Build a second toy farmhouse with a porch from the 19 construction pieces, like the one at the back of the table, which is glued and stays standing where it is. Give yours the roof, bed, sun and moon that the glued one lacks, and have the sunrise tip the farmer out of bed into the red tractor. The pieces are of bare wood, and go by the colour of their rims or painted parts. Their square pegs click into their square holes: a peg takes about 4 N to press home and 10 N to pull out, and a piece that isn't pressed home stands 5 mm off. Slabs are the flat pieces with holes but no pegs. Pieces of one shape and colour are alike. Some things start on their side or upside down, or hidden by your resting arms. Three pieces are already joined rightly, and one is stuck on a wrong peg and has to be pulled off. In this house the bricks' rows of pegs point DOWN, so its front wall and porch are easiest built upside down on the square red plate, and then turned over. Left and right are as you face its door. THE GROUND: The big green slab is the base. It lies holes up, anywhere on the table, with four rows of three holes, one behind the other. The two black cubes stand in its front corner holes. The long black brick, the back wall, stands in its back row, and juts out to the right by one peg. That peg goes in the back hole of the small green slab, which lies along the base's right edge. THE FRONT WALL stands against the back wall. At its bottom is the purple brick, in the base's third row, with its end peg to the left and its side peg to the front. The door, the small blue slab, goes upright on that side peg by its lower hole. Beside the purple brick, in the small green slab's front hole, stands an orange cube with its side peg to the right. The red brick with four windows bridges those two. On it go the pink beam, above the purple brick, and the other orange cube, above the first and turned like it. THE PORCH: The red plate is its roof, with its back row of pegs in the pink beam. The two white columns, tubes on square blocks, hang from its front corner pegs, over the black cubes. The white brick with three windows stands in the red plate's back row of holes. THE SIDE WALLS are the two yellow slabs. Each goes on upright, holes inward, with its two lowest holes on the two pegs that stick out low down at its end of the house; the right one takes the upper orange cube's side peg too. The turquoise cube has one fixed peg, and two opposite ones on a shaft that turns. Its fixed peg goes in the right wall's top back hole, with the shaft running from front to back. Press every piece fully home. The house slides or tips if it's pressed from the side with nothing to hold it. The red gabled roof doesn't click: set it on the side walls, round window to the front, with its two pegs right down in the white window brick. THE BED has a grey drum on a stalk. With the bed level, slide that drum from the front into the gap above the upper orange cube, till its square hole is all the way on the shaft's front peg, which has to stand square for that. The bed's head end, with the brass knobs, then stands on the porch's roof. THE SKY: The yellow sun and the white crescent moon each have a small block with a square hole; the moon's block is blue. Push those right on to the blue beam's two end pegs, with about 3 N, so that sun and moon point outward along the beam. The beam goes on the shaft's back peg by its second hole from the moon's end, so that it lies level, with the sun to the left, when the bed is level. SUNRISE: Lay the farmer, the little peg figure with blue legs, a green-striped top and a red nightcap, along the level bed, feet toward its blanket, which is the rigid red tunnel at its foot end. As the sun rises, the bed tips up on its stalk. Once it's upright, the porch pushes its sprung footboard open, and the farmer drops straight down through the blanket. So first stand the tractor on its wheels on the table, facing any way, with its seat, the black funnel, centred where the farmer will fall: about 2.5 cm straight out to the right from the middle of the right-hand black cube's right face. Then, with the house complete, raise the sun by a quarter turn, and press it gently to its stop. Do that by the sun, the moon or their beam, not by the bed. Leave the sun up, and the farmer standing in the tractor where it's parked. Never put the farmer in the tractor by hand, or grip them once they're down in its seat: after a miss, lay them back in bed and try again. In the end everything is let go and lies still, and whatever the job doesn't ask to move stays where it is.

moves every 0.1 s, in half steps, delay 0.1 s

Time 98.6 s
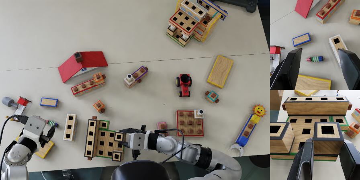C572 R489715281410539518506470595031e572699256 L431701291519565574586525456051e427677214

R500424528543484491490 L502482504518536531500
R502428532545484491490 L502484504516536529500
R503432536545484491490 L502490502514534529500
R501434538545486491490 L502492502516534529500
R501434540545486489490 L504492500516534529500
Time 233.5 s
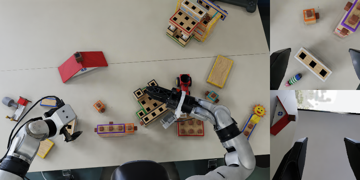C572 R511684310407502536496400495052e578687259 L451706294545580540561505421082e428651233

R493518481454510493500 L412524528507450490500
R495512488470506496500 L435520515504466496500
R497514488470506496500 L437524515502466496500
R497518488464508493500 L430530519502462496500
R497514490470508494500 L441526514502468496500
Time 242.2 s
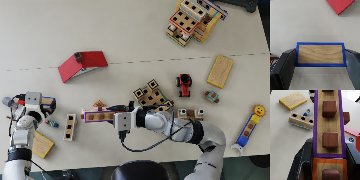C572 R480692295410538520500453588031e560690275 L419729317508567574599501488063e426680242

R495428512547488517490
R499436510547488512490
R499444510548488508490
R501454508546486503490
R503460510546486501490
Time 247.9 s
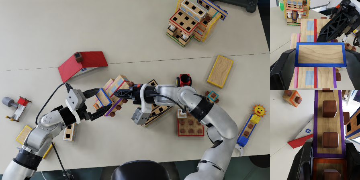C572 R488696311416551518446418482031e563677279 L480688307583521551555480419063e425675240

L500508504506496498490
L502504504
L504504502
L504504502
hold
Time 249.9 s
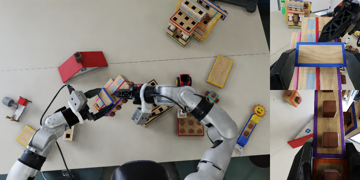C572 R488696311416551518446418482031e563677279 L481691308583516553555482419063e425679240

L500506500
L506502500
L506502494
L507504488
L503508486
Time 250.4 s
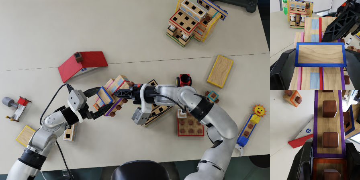C572 R488696311416551518446418482031e563677279 L480691309582516555557482420063e425680240

L497512490
L500510496
L504508502
R496494498 L506512502
R494492496500498502490 L504518500494500502490
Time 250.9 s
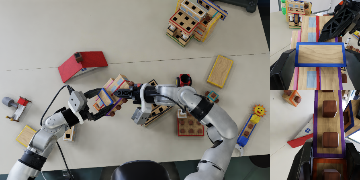C572 R488696311416550518447417482031e563677279 L481692308583515554556482419063e425680240

R492488493 L504518498
R490482493500496506490 L504520498494500504490
R487478491501494508490 L504524498494500504490
R483474491501494510490 L504526496492500503490
R481470489501492512490 L502528494492500503490
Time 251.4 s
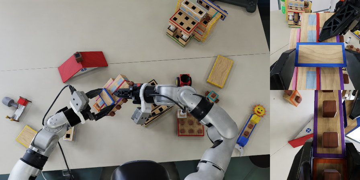C572 R488696312416552518446418483031e563677279 L482693308583516553556482419063e426681241

R479464488503492514490 L500528494492500505490
R481464489503494514490 L500526494492500505490
R481466491503494514490 L500526494490500505490
R486474493501496512490 L500522496492500503490
R488480493501496510490 L500516498494500504490
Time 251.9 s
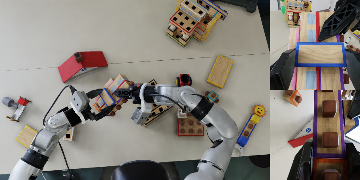C572 R488696312417552518445418482031e563676279 L482693308583515553556482419063e426681241

R492486493499496508490 L500512498
R494490496500498506490 L498512498496500502490
R494494494500498504490 L500508498
R496500496500498502490 L498506498498500502490
R500504496498498500490 L498502500
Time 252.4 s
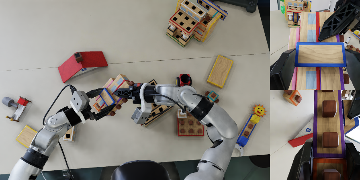C572 R488696312416552519445418482031e563676279 L482693308583515553555482419063e426681241

R498504496
R498502496 L498504500
R498502496 L498504500
R498502496 L498504500
R498502496 L498504500
R498502496
hold
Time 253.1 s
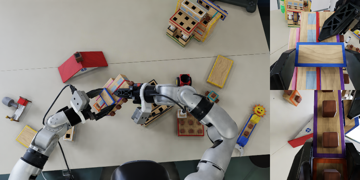C572 R488696312416551518446418483031e563676279 L482693308583516553555482419063e426681241

hold
hold
R500500500 L500500500500500500490
R500500502500502500490 L502498500
L502498500502500498514
L502498500502500498514
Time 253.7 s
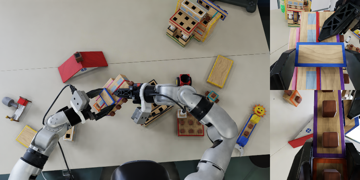C572 R488696312416551518446418483031e563676279 L482693309583517553555482419064e426681241

L502496498502500498510
R506502504 L502496498
R506502504 L504496498
R504502504 L504496498
R504502504 L504496498
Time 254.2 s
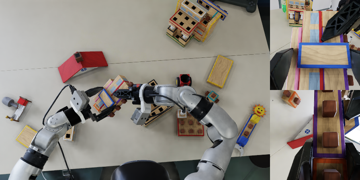C572 R488696311416551517446417482031e563676279 L482693309583517554556482419075e426681241

R504504504 L502498498
R502502502
hold
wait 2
L487498491
L477496484
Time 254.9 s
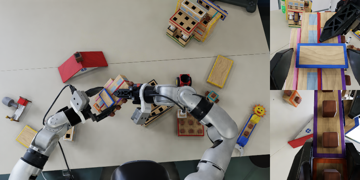C572 R488696311416551518446418483031e563676279 L481693308583516554556482419075e426681240

L471492482
L485488489
L486486493
L486490493
L482492493
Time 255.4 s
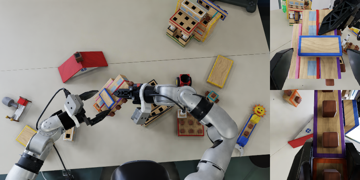C572 R488696311416551518446418483031e563676279 L477693305583516553556482419075e425678237

L482492493
L482492493
L482494495
L486494497
L490496501
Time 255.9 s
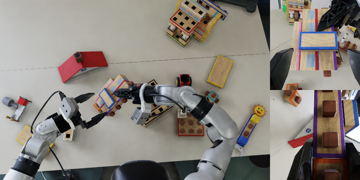C572 R488696311416551518446418483031e563676279 L474692303583516553555482418075e424675234

L492498503
L494498504
L494498504
L494500504
L494500504
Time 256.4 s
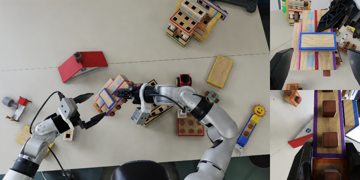C572 R488696311416551518446418483031e563676279 L474691303583516553555482418075e424675234

L496502504
hold
hold
R510496503494506504490 L477484488
R518492505488514505490 L456468477
R524488504481518509490 L442450470
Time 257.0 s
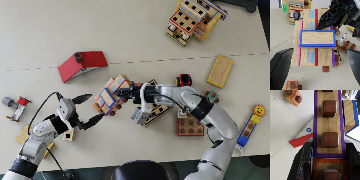C572 R490696312417552520446417488031e564677278 L470692300583519553556480420075e424672232

R514488501485514507490 L461446483508502497500
R512490501485514509490 L467428492512504495500
R514490503485516509490 L461418491512504497500
R520490505481518509490 L447422484
R512490505487512507490 L459440489
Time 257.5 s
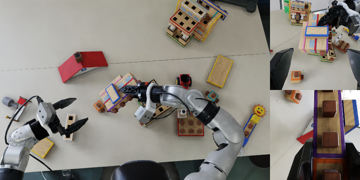C572 R494695313417550525449414503031e568677276 L461681296584516552555479419075e424664227

R514490507483518509490 L478472494
R521494512477524512490 L492494497
R525496516471532514490 L494502500
R521496518469532516490 L494502500
R517498517471532514490 L496504500
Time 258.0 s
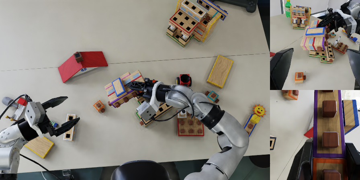C572 R499694317419548533460413529031e571678273 L458676295584516552554482418075e424665225

R517502519471532514490 L496504500
R512504521471532514490 L496502500
R508506523471532514490
R504510522471532514490
R501512520471532514490
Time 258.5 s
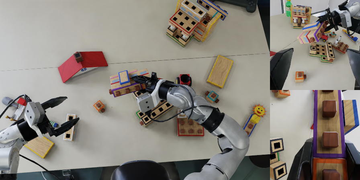C572 R501696322424549542479420556031e571680273 L457676295584516552555482418075e424665225

R498514522471534514490
R496514522471532514490
R492516521471532514490
R488514521473532514490
R486512523473534512490
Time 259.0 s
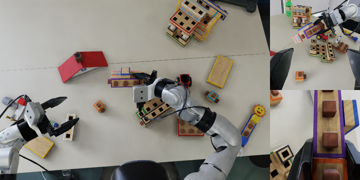C572 R500700326430553548503435576031e566683275 L457676295584516552555482418075e424665225

R484512523475534512490
R482514523473534512490
R476514520475532512490
R474514522475534512490
R471512518475534512490
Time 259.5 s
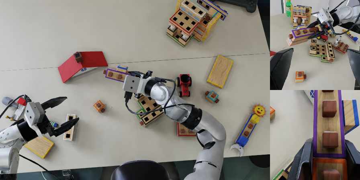C572 R495705329437558552527454584031e557686278 L457676295584516552555482418075e424665225

R467512516473532512490
R467510516475534510490
R461510513475534510490
R455510509475532510490
R459508507477532508490
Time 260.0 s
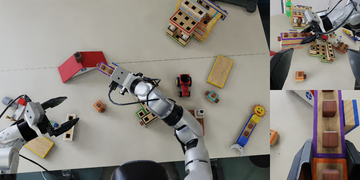C572 R487709331445564553552477582031e542689281 L457676295584516552555482418075e424665225

R462506505481528509490
R468504504485522507490
R472498504492516505490
R474494504496510502490
R474490502498508502490
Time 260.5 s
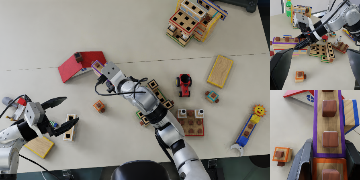C572 R479712330450570551568495573031e529688279 L457676295584516552555482418075e424665225

R474490502500506502490
R478488502502506502490
R476488502502504502490
R474484504504504502490
R480484505506502500490
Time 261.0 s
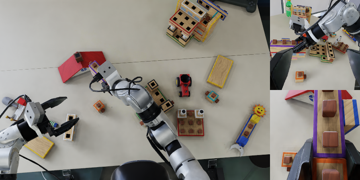C572 R476713330453573549573502568031e524686279 L457676295584516553555482418075e424665225

R486484505508500499490
R490482505510498499490
R488480505512496499490
R488478505512496499490
R486480505512494499490
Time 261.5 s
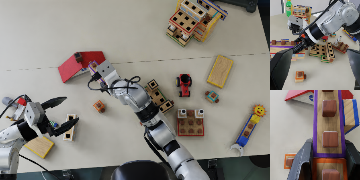C572 R475714330454574549575503567031e523686278 L457676295584516553555482418075e424665225

R488484503510496499490
R492490501506496500490
R498494500
hold
hold
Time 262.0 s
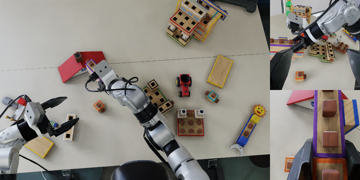C572 R474711330453571552573499568031e522685278 L457676295584516553555482418075e424665225

hold
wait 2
R483506483
R464510467
R455514459
R457516459
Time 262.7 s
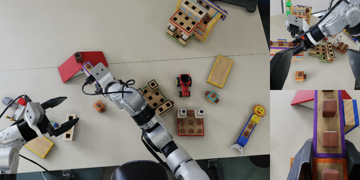C572 R470712327452571551573499569031e520686277 L457676295584516553555482418075e424665225

R476512476
R479510480
R476510478
R478512476
R482512479
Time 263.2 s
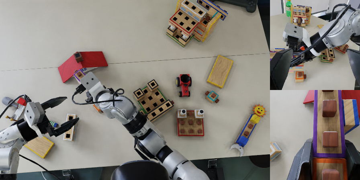C572 R462714320452571552573499569031e515688272 L457676295584516553555482418075e424665225

R489510487
R497512492
R503516492
R505518492
R503514492
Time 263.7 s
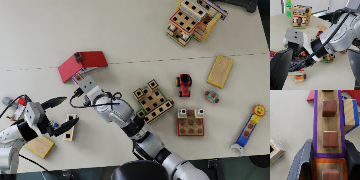C572 R462715319453571551573500568031e514689271 L457676295584516553555482418075e424665225

R502512494
R502512496
R500512496
R498512496
R498508498
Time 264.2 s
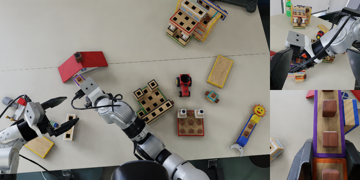C572 R462718318453572552574499568031e515691270 L457676295584516553555482418075e424665225

R498506498
R500508496
R500506496
R500506496
hold
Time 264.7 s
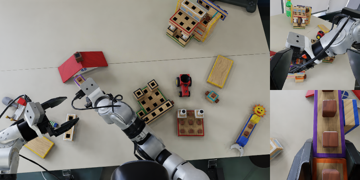C572 R463718318453572552574499568031e515691270 L457676295584516553555482418075e424665225

hold
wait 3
R494500498500498500490
R492500495
R494502496
hold
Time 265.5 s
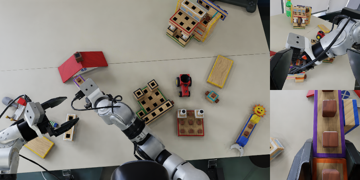C572 R462718318453571552573499568031e515692270 L457676295584516553555482418075e424665225

hold
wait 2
R502502502
hold
R502504502
R502506502
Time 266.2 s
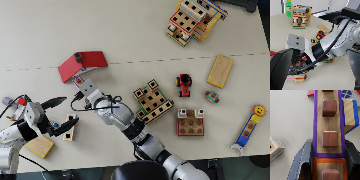C572 R462719317453572552573499568031e515692269 L457676295584516553555482418075e424665225

R502506500
R504506496
R502504500
R500500506
R504502506
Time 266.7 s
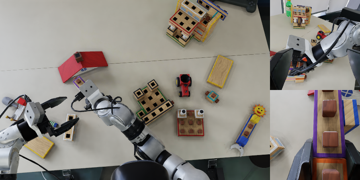C572 R462720317453572552573499568031e515692269 L457676295584516553555482418075e424665225

R510500507
R512500503
R512502495
R504506494
R496508500
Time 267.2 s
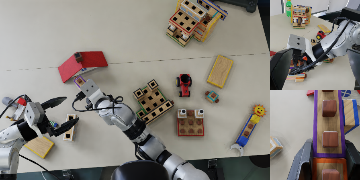C572 R462720317452571552573499568031e516693269 L457676295584516553555482418075e424665225

R498512502498500498490
R502520498496500496490
R508524497494500496490
R510528497492502493490
R512530495492502493490
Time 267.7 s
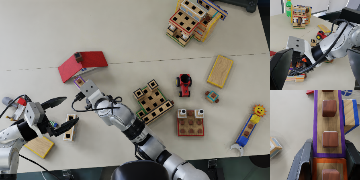C572 R462721318453572552573499568031e515693269 L457676295584516553555482418075e424665225

R514534495492502493490
R515534493492502493490
R517534493490502493490
R517534493490502493490
R517534491490502493490
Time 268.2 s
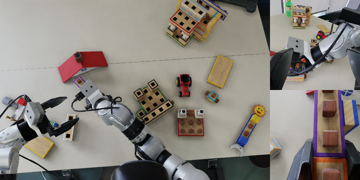C572 R462721318453571552573498568031e515692269 L457676295584516553555482418075e424665225

R510518495494500496490
R502502498498500500490
R504504498
R504504496
R504506496
R504506498
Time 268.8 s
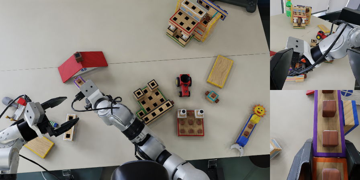C572 R462721318453571552573499568031e515693269 L457676295584516553555482418075e424665225

R504506498
R504506498
R504506498
R504506498
R504504498
R504504498
R504504498
R502504500
R502504500
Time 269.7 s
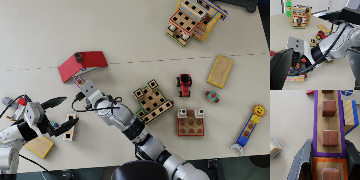C572 R462721318453571552573499568031e515693269 L457676295584516553555482418075e424665225

R502504500
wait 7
R504508498498500498490
R506512496
R508516497494500496490
R508520495494502496490
R513526493492502493490
R513528493492502493490
R517538489489502491490
R521546488487502491490
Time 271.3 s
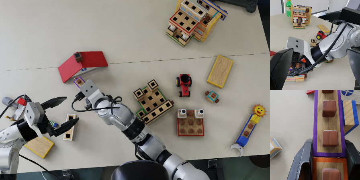C572 R462721318453571552573499568031e515692269 L457676295584516553555482418075e424665225

R521544488487502491490
R519542485487502491490
R507518490494500496490
R496494496500498502490
R498496496
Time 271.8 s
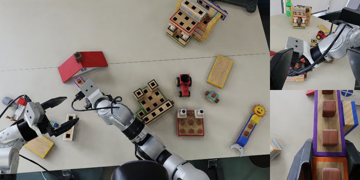C572 R461721318452571552573499568031e515692269 L457676295584516553555482418075e424665225

R500498496
hold
hold
hold
R498474498
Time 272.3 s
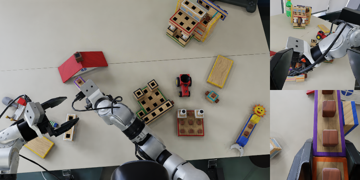C572 R462721318452571552573499569031e515692270 L457676295584516553555482418075e424665225

R498448500
R498452502
R487456507506498506490
R486472503506498506490
R486476505506500506490
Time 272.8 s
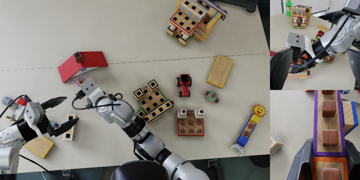C572 R464718317455575549573498569031e515690271 L457676295584516553555482418075e424665225

R486478505506500506490
R486478505506500506490
R490480505506500506490
R494488504
R496492502
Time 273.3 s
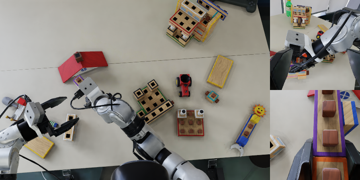C572 R462716318453573550572499569031e514689271 L457676295584516553555482418075e424665225

hold
hold
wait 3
R514456507500492500490
R527410514500486500490
R547382512500478500490
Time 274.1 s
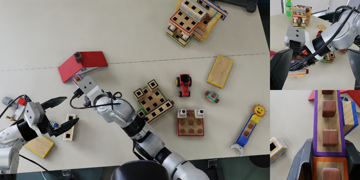C572 R463711319452571551571498570031e516687273 L457676295584516553555482418075e424665225

R562388505496478502490
R577404492494474500490
R584410482494472502490
R567436465492470501490
R561454464492474501490
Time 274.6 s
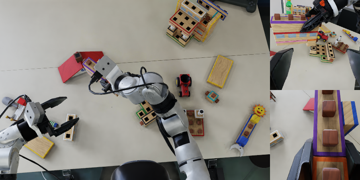C572 R480686322445570545560497580031e532672285 L457676295584516553555482418075e424665225

R560462470494478502490
R544472479496484502490
R547476481498486504490
R560476480496486504490
R581472486500488504490
